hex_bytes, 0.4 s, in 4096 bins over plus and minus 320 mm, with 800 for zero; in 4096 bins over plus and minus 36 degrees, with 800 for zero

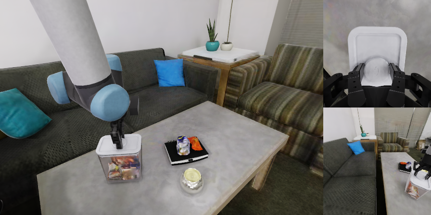R -160 398 484, -1 100 0, 9 0 -100, 46. Camera 576, -1 48 88, 100 2 0

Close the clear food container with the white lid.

7C9889800800800800EDB
